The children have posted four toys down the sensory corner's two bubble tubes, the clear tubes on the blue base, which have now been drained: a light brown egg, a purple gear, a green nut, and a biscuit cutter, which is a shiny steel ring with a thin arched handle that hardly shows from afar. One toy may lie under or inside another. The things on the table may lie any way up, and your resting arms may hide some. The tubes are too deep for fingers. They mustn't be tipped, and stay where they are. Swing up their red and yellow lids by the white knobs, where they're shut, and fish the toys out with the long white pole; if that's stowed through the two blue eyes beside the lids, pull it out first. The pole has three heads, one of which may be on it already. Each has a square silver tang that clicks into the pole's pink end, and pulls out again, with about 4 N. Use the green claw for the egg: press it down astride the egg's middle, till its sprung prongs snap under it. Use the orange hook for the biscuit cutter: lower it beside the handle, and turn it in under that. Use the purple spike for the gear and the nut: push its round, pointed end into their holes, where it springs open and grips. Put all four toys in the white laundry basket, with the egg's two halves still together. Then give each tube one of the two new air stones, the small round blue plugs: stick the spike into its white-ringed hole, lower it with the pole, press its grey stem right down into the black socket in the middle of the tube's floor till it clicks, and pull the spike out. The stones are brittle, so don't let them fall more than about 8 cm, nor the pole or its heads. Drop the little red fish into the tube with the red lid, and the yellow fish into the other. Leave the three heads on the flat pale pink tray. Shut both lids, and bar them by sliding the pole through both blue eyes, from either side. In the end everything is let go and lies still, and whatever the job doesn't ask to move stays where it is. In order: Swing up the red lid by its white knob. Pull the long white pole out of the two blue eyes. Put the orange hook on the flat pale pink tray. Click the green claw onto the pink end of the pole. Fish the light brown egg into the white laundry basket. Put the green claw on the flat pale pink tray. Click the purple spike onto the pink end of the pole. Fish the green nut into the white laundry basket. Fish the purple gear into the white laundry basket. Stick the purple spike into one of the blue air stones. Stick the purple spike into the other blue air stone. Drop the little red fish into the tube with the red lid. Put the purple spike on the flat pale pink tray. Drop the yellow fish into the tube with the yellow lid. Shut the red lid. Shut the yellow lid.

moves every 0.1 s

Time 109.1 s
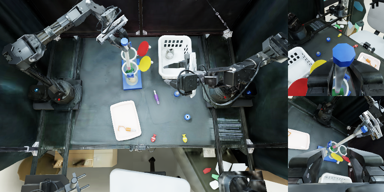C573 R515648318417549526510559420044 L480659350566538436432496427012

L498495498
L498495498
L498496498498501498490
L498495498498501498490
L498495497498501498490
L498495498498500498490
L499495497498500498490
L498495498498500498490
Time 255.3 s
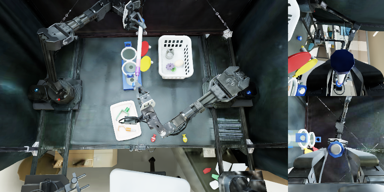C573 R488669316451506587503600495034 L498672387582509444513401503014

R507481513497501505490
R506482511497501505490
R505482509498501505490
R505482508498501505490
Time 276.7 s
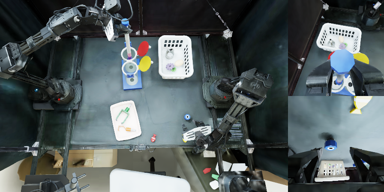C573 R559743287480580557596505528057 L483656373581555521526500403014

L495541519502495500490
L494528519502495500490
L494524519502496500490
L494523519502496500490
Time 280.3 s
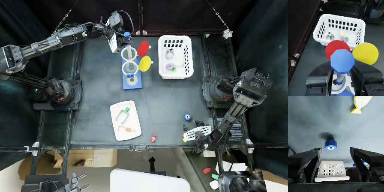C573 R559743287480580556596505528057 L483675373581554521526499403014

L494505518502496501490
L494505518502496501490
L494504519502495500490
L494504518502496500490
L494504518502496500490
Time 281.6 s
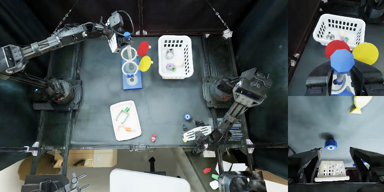C573 R559743287480580556596505528057 L483675373581554521526500403014

L494504518502496501490
L494504518502495500490
L494504519502495500490
L494504518502496500490
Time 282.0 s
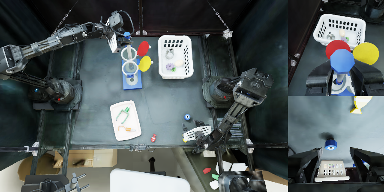C573 R559743287480580556596505528057 L483675373581555521526500403014

L494504518502496500490
L494504518502495500490
L494504518502495500490
L494504518502495500490
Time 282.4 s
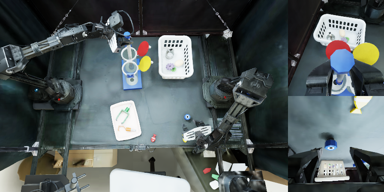C573 R559743287480580556596505528057 L483675373581554522526500403014

L494504517502496501490
L494504517502496501490
L494505517502496501490
L494503517502496500490
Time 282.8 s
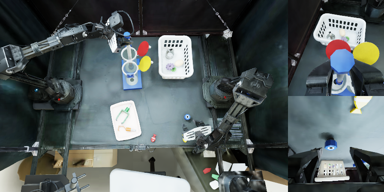C573 R559743287480580556596505528057 L483675373581555521526500403014

L494503517502496500490
L493504521501495500490
L492504525501494500490
L491504528502493500490
L491504531502492501490
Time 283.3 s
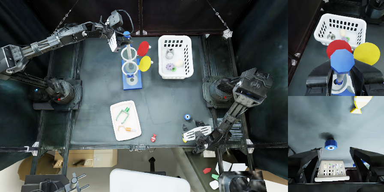C573 R559743287480580556596505528057 L482675374581555522527499404014

L492505528502493501490
L492506527502493500490
L493507527502493500490
L493510526502494501490
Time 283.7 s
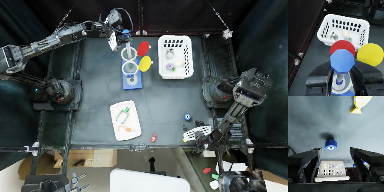C573 R559743287480580556596505528057 L482675376581554524529500404014

L493513523501495501490
L494512521502495501490
L493511521502495501490
L494510521501495502490
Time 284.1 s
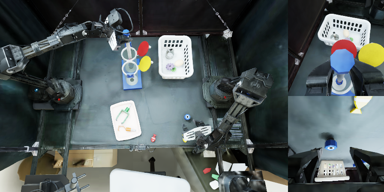C573 R559743287480580556596505528057 L481676377581554525529500404014

L494509520501495502490
L494509520501495501490
L494507520502495501490
L494507520501495501490
L493508520501495501490
L494507520502495501490
L494508520502495501490
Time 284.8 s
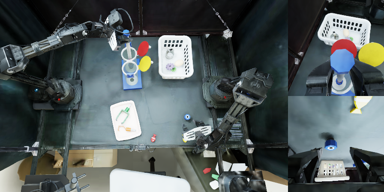C573 R559743287480580556596505528057 L481676377580554525529500404014

L493508520502495501490
L494507519501495501490
L493508519501495501490
L493508519501495501490
L493508519501496501490
L500500500500500500490
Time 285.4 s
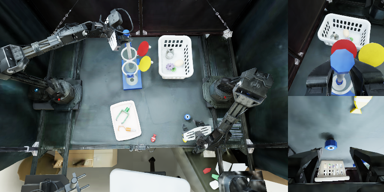C573 R559743287480580556596505528057 L482676377581554524529500404014

hold
L499501505
L496499514502497499490
L495499517502496499490
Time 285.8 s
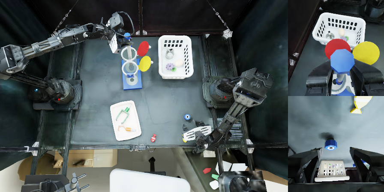C573 R559743287480580556596505528057 L483677373581555521526499403014

L495499518501495499490
L495499518501495499490
L494500518501495499490
L493500524501494499490
L491500529501492499490
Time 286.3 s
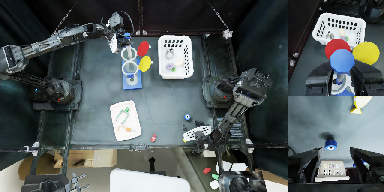C573 R559743287480580556596505528057 L483676373581555521526498403014

L491499529501492499490
L491500530502492500490
L491500530502493500490
L491499530502493500490
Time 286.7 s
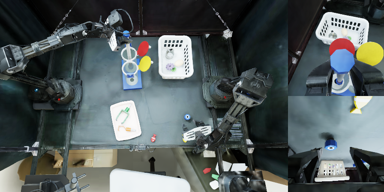C573 R559743287480580556596505528057 L481676376580555523529498404014

L492498530503493499490
L493500527503494499490
L494500525503494499490
L494501523502494500490
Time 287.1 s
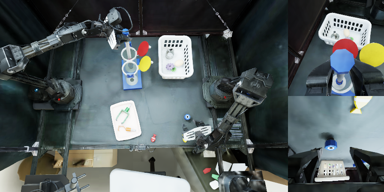C573 R559743287480580556596505528057 L481676378580554525531498405014

L496502519502496500490
L497502516502496500490
L497502516502496500490
L497502517502496500490
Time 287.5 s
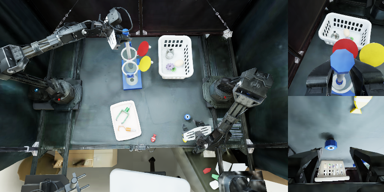C573 R559743287480580556596505528057 L481676378580554525530498405014

L496502518502496500490
L496503518502496500490
L496502519502496500490
L496502519502496500490
L495503520502496500490
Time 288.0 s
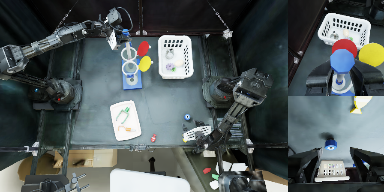C573 R559743287480580556596505528057 L481676378581554524530498405014

L496502519502496500490
L496503519502495501490
L496504519502495501490
L495502519503496500490
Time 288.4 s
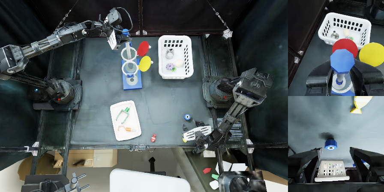C573 R559743287480580556596505528057 L481676378580554524530498405014

L496502519502496500490
L496502519502496500490
L496502519502496500490
L496502519502495500490
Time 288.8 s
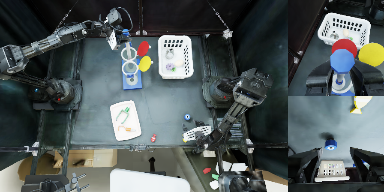C573 R559743287480580556596505528057 L481676378580554524530498405014

L496502519503496500490
L496502520502496500490
L496502519502496500490
L496502519502495500490
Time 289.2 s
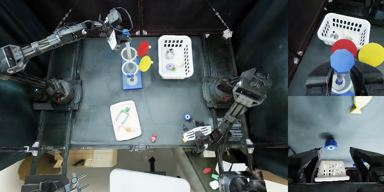C573 R559743287480580556596505528057 L481676378581554524530498405014

L495503519502495500490
L496503519502496500490
L496502519502496500490
L496503519502496500490
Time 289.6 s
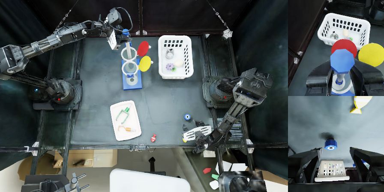C573 R559743287480580556596505528057 L481676377581554524530497405014

L495503519503495501490
L495503519503495501490
L496503519502496500490
L496502518502496500490
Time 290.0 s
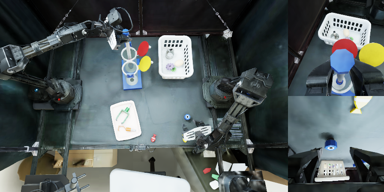C573 R559743287480580556596505528057 L481676378580554524530498405014

L496502519502496500490
L496502519502496500490
L496502519502495500490
L495503519502495500490
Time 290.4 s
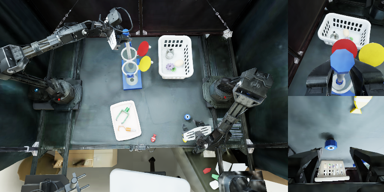C573 R559743287480580556596505528057 L481676378580554524530498405014

L495502520502495500490
L496502518502496500490
L496502519502496500490
L495506519503496501490
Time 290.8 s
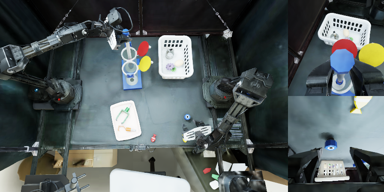C573 R559743287480580556596505528057 L481676378581554524530498405014

L496511519504496502490
L496514520504496501490
L495519519503496501490
L495522518502496502490
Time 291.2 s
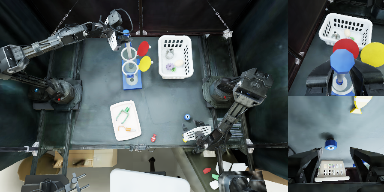C573 R559743287480580556596505528057 L481678378581553525530500405014

L494521518502495502490
L492521517502496501490
L490523516501496502490
L488527515500496503490
